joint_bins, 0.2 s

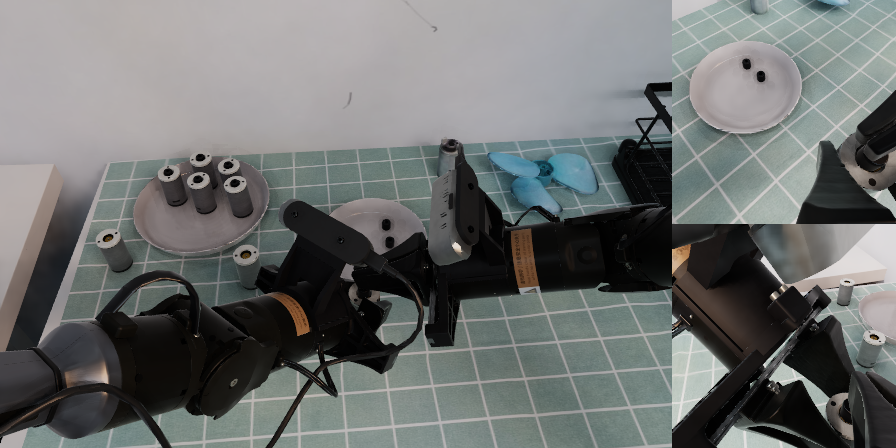R joints 25 110 -57 -78 -54 44, 334 23 148, 17 93 -34, 98 -19 -1, 0. L joints -38 94 -45 0 -7 0, 330 26 111, 59 -51 -62, -65 -76 0, 30. Camera 18 36 566, 67 3 -74, -1 -100 -5

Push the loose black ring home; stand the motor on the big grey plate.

128 132 129 126 131 126 0 128 127 127 134 125 122 36
